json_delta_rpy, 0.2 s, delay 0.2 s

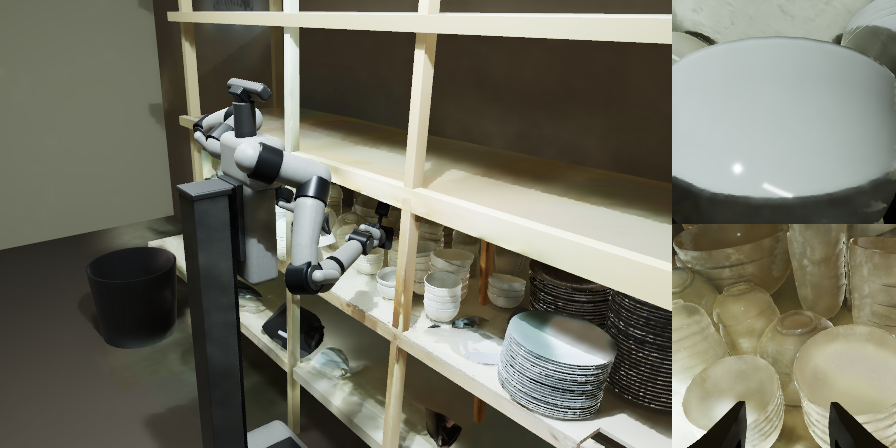R 442 -50 214, 78 59 -21, 57 -81 -15, 35. L 343 178 159, 54 -4 -84, -46 82 -33, 85. Camera -761 -1414 906, 56 75 -34, 80 -60 0

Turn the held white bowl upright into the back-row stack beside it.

{"right": {"position": {"x": -11.3, "y": 4.6, "z": 4.0}, "rotation": {"roll": 5.4, "pitch": -0.4, "yaw": 1.0}, "grip": 0.41}, "left": {"position": {"x": 2.0, "y": -17.7, "z": 7.6}, "rotation": {"roll": -8.1, "pitch": -0.3, "yaw": 0.9}, "grip": 0.49}}
